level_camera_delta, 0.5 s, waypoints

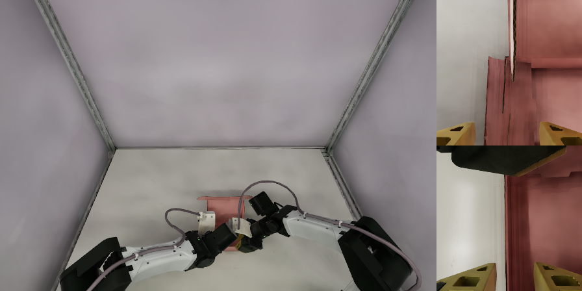R 76 807 307, -63 78 -7, -1 8 100, 23. L -37 797 329, -3 78 63, 100 2 2, 40. Camera 861, 0 71 70, 100 -1 0

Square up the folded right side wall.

R493516497497499500501 L498509503501500499501
